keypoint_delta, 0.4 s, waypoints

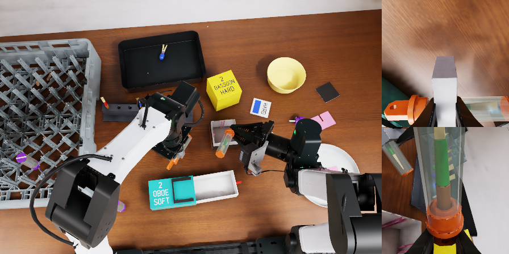R 105 789 293, -88 18 44, 8 -86 51, 19. L -60 834 263, 0 100 1, 52 -1 85, 16. Camera 915, -1 93 36, 100 1 0

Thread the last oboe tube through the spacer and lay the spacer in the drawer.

R500500500501496502500504498 L496462465506498491510500528
